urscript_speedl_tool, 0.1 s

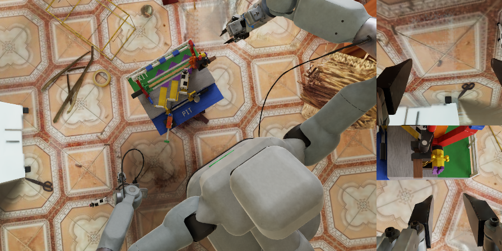R 144 991 405, -49 87 -8, -50 -21 84, 32. L -356 1271 -218, -43 90 7, -9 3 -100, 78. Camera 1533, 0 100 5, 100 0 0

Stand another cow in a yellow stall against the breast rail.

speedl(in_tool([0.000, 0.000, 0.000, 0.00, 0.00, 0.00]), a=5) # right
rq_move(173) # right
speedl(in_tool([-0.016, 0.098, 0.115, -0.14, -0.02, -0.19]), a=5) # left
rq_move(57) # left
